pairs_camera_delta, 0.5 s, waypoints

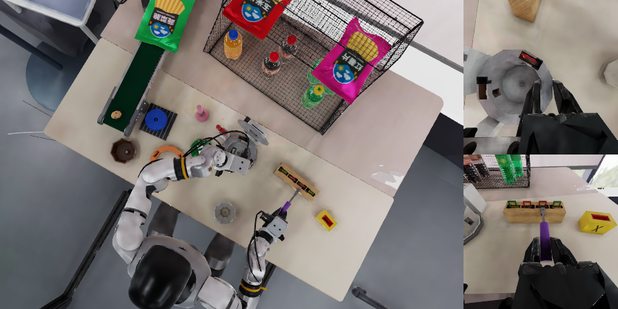R 168 190 1193, 53 -62 58, 78 62 -6, 16. L 13 41 1218, 44 23 87, -32 94 -9, 18. Camera 1268, 0 -9 -100

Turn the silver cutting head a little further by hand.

R: position x=+0 y=+0 z=+0 rotation rx=+0.0 ry=+0.2 rz=+0.0 grip=-16 | L: position x=-10 y=-4 z=+2 rotation rx=+0.3 ry=+0.7 rz=+11.7 grip=-18
